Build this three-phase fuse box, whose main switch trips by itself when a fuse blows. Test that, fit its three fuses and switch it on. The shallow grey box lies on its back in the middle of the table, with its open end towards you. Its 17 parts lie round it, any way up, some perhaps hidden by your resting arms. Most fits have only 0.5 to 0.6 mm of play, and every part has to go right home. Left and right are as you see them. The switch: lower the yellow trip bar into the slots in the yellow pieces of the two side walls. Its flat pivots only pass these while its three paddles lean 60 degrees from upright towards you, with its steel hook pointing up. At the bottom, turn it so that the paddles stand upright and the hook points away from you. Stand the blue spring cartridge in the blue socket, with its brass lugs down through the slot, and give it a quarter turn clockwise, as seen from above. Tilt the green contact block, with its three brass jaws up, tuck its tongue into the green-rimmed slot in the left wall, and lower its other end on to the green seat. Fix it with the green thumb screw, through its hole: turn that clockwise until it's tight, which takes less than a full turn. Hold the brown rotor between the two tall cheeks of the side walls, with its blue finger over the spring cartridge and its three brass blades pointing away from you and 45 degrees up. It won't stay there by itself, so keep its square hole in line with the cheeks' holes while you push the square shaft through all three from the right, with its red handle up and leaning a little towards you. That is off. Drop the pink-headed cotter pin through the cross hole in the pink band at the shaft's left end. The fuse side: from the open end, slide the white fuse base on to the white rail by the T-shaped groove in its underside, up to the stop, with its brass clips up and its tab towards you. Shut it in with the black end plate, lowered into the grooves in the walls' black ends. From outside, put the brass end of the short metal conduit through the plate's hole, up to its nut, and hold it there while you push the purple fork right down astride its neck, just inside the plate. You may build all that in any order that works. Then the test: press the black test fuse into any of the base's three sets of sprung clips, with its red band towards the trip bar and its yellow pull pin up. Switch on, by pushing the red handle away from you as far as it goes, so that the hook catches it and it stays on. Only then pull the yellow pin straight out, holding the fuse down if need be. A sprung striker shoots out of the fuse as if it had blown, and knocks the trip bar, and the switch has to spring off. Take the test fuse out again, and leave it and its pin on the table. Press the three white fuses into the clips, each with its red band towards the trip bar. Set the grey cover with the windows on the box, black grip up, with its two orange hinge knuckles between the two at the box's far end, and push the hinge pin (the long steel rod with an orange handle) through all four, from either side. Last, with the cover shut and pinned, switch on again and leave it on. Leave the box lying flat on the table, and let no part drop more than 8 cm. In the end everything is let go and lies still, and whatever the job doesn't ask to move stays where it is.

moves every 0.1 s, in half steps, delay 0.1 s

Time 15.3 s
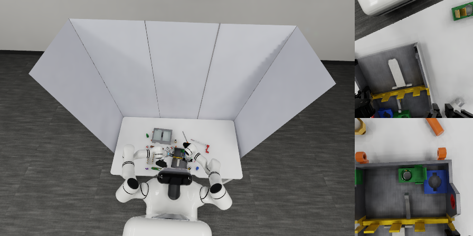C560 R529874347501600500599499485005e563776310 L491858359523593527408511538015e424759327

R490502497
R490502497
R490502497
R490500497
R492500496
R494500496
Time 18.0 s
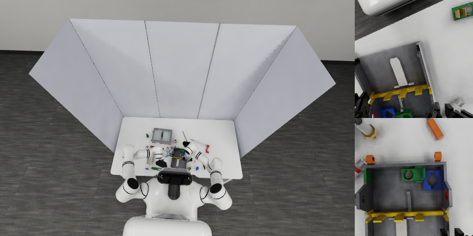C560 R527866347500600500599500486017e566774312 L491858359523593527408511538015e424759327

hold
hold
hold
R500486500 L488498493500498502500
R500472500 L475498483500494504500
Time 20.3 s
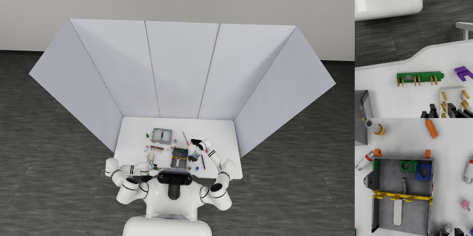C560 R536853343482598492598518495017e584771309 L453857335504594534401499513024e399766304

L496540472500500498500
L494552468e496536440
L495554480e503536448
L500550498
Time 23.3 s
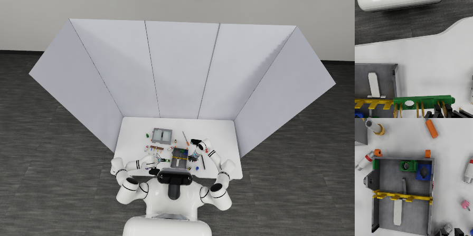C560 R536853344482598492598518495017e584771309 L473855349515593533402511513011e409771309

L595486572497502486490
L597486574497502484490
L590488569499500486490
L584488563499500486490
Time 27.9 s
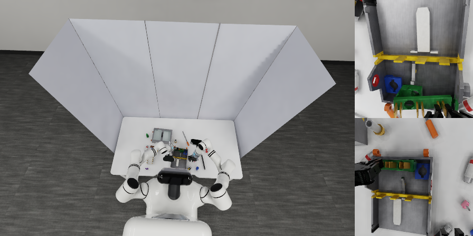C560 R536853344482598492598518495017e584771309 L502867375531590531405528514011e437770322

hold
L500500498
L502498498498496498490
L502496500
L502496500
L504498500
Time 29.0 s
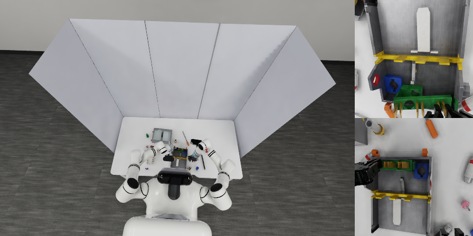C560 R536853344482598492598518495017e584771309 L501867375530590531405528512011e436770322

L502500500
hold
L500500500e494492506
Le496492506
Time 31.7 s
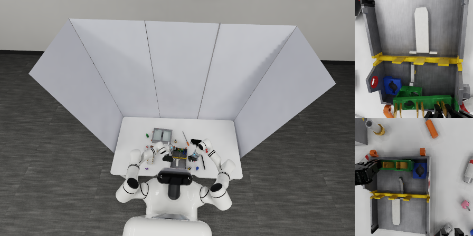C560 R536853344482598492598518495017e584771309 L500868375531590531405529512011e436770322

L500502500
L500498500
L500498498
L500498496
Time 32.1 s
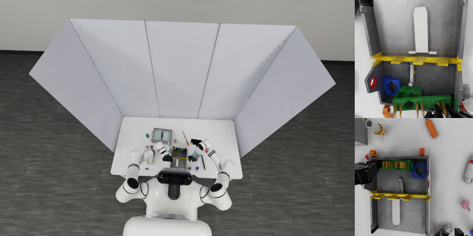C560 R536853344482598492598518495017e584771309 L500868375531590531405528512011e436770322

L502500498
hold
Le502492506
Le502492506
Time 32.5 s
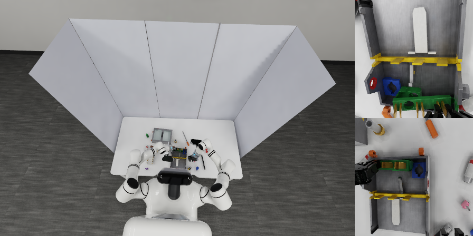C560 R536853344482598492598518495017e584771309 L500868375531590531405528512011e435770322

hold
hold
hold
hold
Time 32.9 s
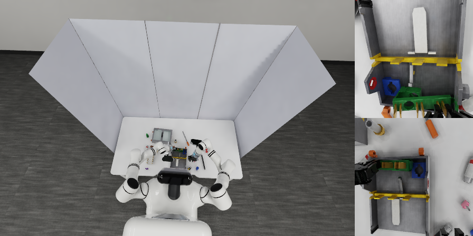C560 R536853344482598492598518495017e584771309 L500868375531590531405528512011e435769323

L510498499498500496490
L514496499498500492490
L520490497500498494490
L524486497
L524478499
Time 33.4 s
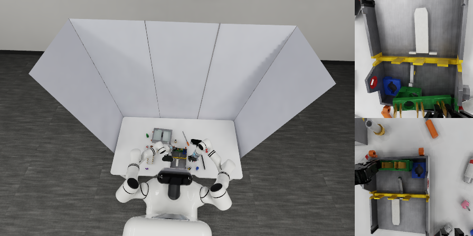C560 R536853344482598492598518495017e584771309 L500868375531590530405529510011e435769323

L522474499
L518472503
L516472505
L518478503
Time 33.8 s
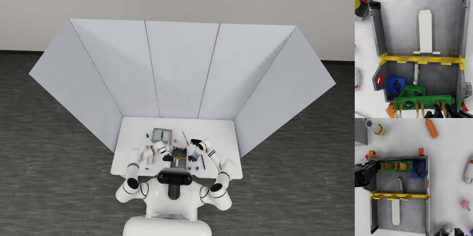C560 R536853344482598492598518495017e584771309 L501865374531590530405529511011e435768324

L516486503
L516490501
L516490501
L516492501
L516492503
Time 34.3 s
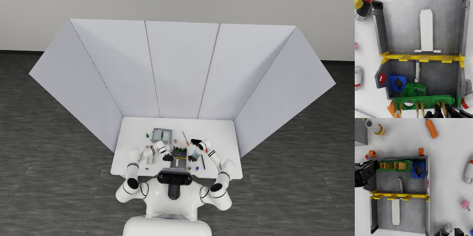C560 R536853344482598492598518495017e584771309 L501864375531590530405529511011e434767324

L512494501
L508496500
L504498500
hold
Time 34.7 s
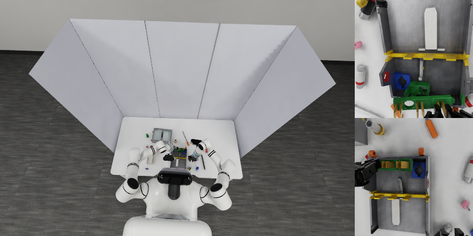C560 R536853344482598492598518495017e584771309 L502863375532590530405530511011e434767324

hold
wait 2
L498496500500498502490
L494494498502496506490
L494492498502496508490
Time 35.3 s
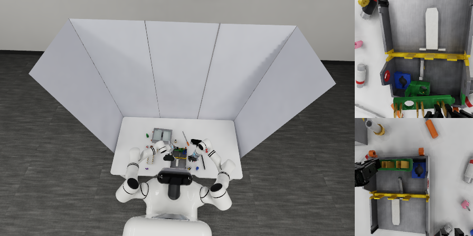C560 R536853344482598492598518495017e584771309 L503862375531590531405530510011e435767324

L494494498502496508490
L498498498
hold
L498502498
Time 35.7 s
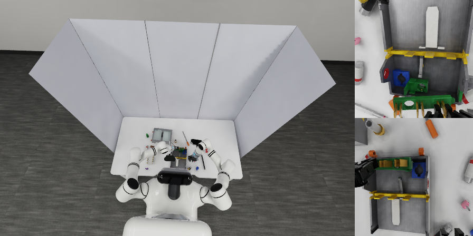C560 R536853344482598492598518495017e584771309 L502861375528590533404527508011e435767325

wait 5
L500508498
L498514498500502500490
L496522500
L496526500
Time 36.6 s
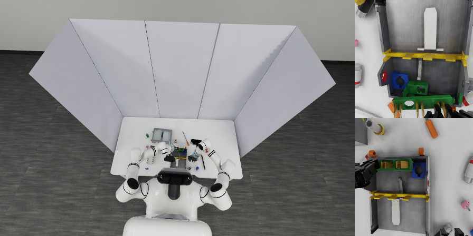C560 R536853344482598492598518495017e584771309 L502863375527590533404526509011e436767324

L496520498
L494510498
L490506501
L490504501
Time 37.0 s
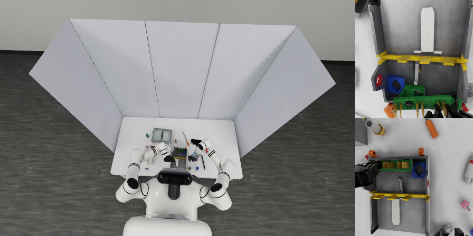C560 R536853344482598492598518495017e584771309 L501866375528590533404526509011e437769323

L490502503
L492502502
L494502500
L494502500500500502490
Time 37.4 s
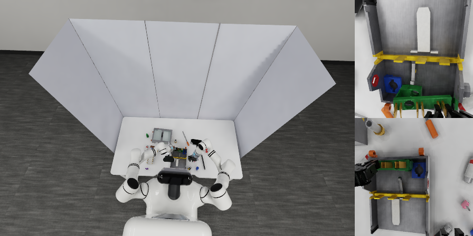C560 R536853344482598492598518495017e584771309 L500867375528590533404526509011e436769323

L492504500500500504490
L490504501
L490504501
L490504501e504492506
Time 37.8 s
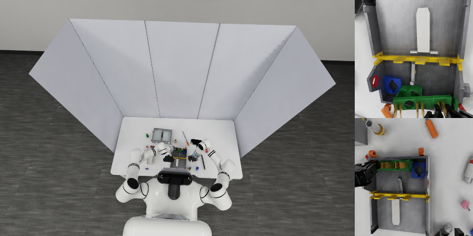C560 R536853344482598492598518495017e584771309 L500867375527590533404526509011e436769323

L490504501e504492506
L490502503
L490502503
L492502502
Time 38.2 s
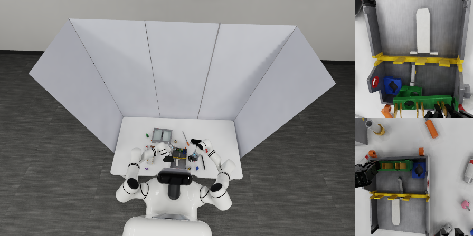C560 R536853344482598492598518495017e584771309 L500867375527591533404526509011e436768324

L492502502
L492502502
L492502502
L494502502
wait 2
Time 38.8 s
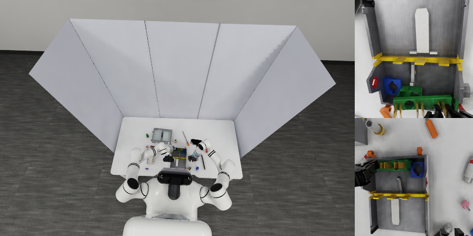C560 R536853344482598492598518495017e584771309 L499867375527591533404525509011e436768324

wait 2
L500498500500498500490
L500498500500496498490
L502496500500498496490
L504496500500498494490
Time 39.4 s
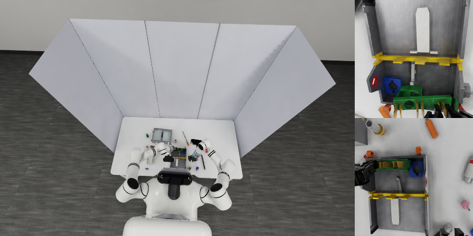C560 R536853344482598492598518495017e584771309 L498867375526591533404526507011e435768324

L504496500
L504496500
L506498500
L506500498
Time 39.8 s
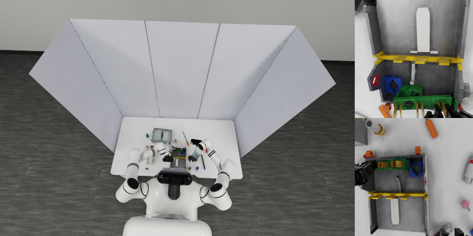C560 R536853344482598492598518495017e584771309 L498867375528590533404527506011e434768324

L506500500
L504500502
L504500500
L502498498
hold
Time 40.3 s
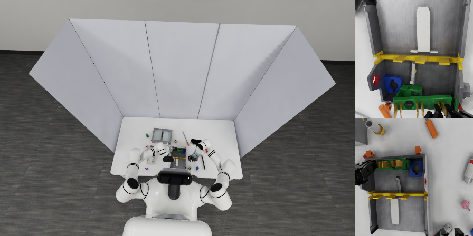C560 R536853344482598492598518495017e584771309 L498867375528590533404527506011e434768324

L502500498
L502502498
L500504498
hold
hold
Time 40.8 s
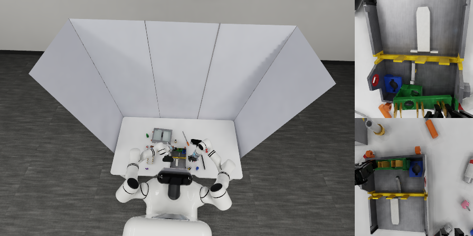C560 R536853344482598492598518495017e584771309 L498867375528590533404528506011e434768324

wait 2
L498504498
L496504498
L496504498
hold
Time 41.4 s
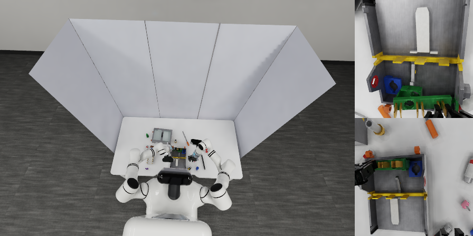C560 R536853344482598492598518495017e584771309 L498867375528590533404528507011e434768323

hold
hold
L498502500
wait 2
L496500498
L498502498
L500502498
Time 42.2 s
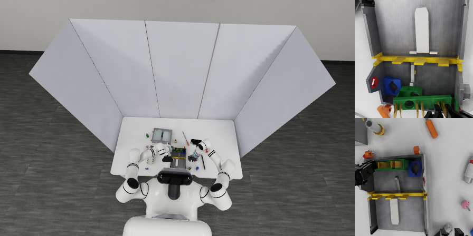C560 R536853344482598492598518495017e584771309 L497868375529590533404528506011e433768323

L500502500
hold
hold
L498498500
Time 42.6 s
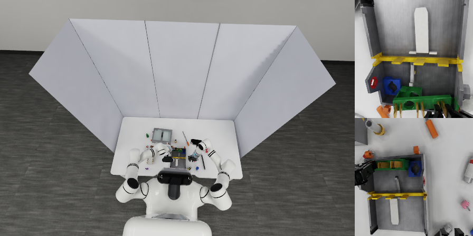C560 R536853344482598492598518495017e584771309 L497868375528590533404528506011e433769323

L498500498
hold
hold
L498502500
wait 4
L506500500500500496490
L512498499500500494490
L516492499
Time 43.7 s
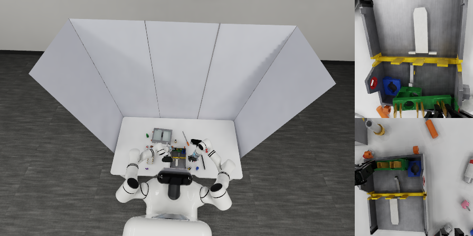C560 R536853344482598492598518495017e584771309 L497868375529590533404529507011e433769323

L522486499
L522478499
L522472501
L522470505
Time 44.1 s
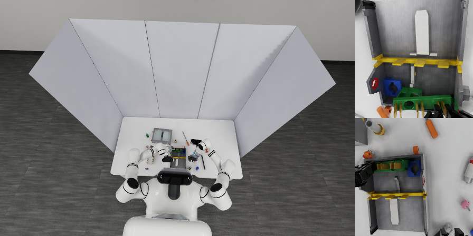C560 R536853344482598492598518495017e584771309 L497867374528590532404528506011e433768323

L522470505502502494490
L524474505502502494490
L524480505502502494490
L524488501500502494490
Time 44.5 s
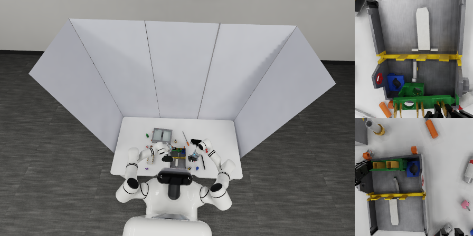C560 R536853344482598492598518495017e584771309 L497864375528590533404528506011e432767324

L524488501502502494490
L522488503502500494490
L524488501502502494490
L516492501
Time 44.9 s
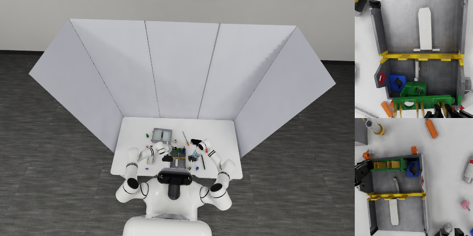C560 R536853344482598492598518495017e584771309 L498863375529590533404529506011e432767324

L512496499
L506498500
L504498500
hold
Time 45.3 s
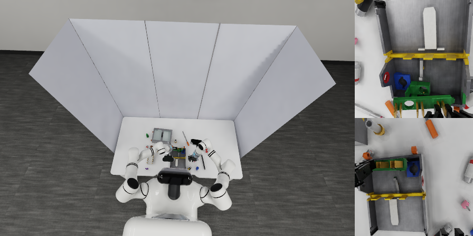C560 R536853344482598492598518495017e584771309 L500863375530589533405530507011e432767324

hold
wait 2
L496506500498496502490
L492510498498494504490
L492514498498494504490
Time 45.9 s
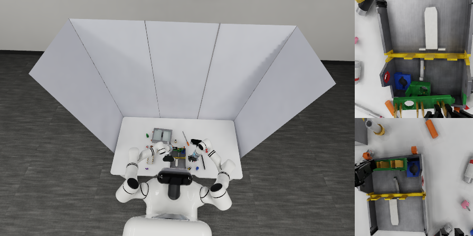C560 R536853344482598492598518495017e584771309 L499863375530590533405529505011e433767324

L492514498498494504490
L492510498498496504490
L494508498500498504490
L494506498
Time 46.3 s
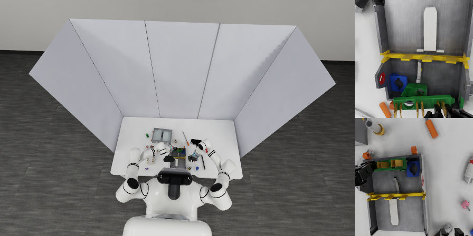C560 R536853344482598492598518495017e584771309 L498865375526591533404527501011e434768324

L494506498
L490508497
L490508499
L492504498
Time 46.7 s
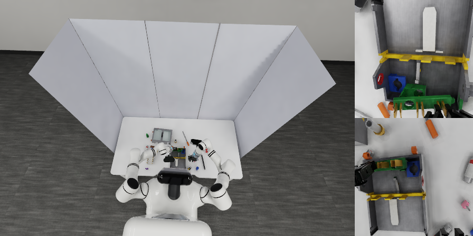C560 R536853344482598492598518495017e584771309 L498866374526591533404527501011e434768324

L494502500
L496504498
L496504498
L496504498
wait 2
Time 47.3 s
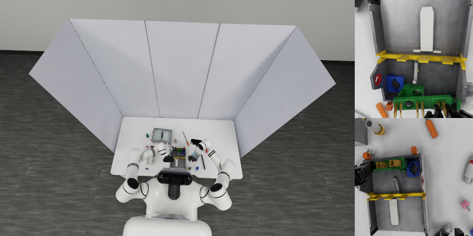C560 R536853344482598492598518495017e584771309 L497866374525591533404527501011e434768324

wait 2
L498500498
L498500498
L496500498
L494500500
L494500500
L494500500
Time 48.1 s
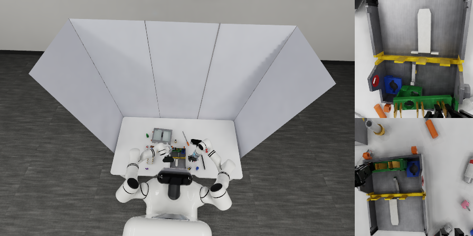C560 R536853344482598492598518495017e584771309 L496867374525591533404527501011e433768323

L494500500
L496500500
L496500500
L496500500
L496502500
L496502500
L496502500
L496502500
L496502500
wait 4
L496500502
L498500504
hold
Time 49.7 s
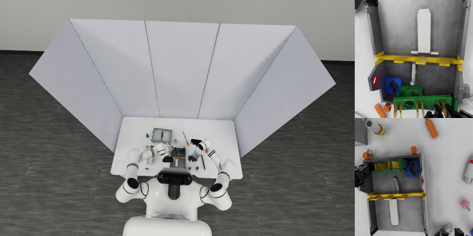C560 R536853344482598492598518495017e584771309 L496867374526591533404527501011e433768323

hold
hold
hold
hold
hold
L498498502
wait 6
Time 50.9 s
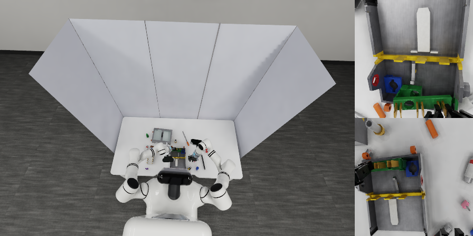C560 R536853344482598492598518495017e584771309 L496866375525591533404527501011e433768324

hold
hold
L502500498
L500500498
hold
L500500498
L498502498
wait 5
L498502498500498502490
L496502498
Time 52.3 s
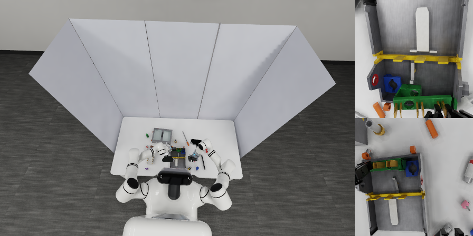C560 R536853344482598492598518495017e584771309 L495866375525591533404527501011e433768323

L496502498502500502490
L496502498
L496504500502500504490
L496504500
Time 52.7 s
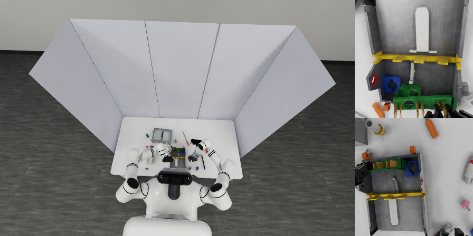C560 R536853344482598492598518495017e584771309 L495866375525591534403526501011e433768323

L496504500500498506490
L494504500500498506490
L494504500500500506490
L494504500
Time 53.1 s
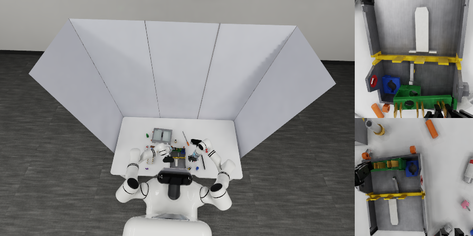C560 R536853344482598492598518495017e584771309 L495867375522591535403524501011e434768324

L494502500
L494502500
L494504500
L494502500
L494502500
L494502500
L494502500
L494502500
L494502500
L494502500
L494502500
L494502500
L494502500
L494502500500498500490
L496502500
L496502500498498498490
L496502500
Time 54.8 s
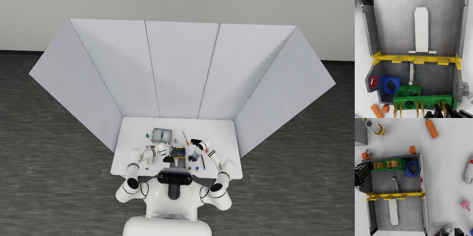C560 R536853344482598492598518495017e584771309 L495867375522591534403523502011e434768324

L496502500498498496490
L498502500
hold
hold
